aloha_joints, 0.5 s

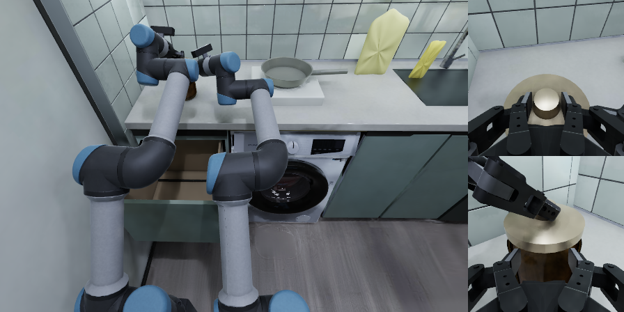R joints -174 -42 37 -143 -49 -22, 885 187 986, 57 72 -40, 78 -62 0, 60. L joints -184 -48 34 -128 -95 4, 921 244 1029, 78 -14 -62, -18 -98 -1, 37. Camera -126 -66 1496, 68 4 -73, 4 -100 -2
[-3.218, -0.846, 0.598, -2.225, -1.651, 0.067, 0.44, -3.041, -0.730, 0.646, -2.503, -0.847, -0.388, 0.71]

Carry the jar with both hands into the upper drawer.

[-3.218, -0.849, 0.595, -2.214, -1.655, 0.068, 0.00, -3.040, -0.730, 0.643, -2.499, -0.847, -0.387, 0.70]
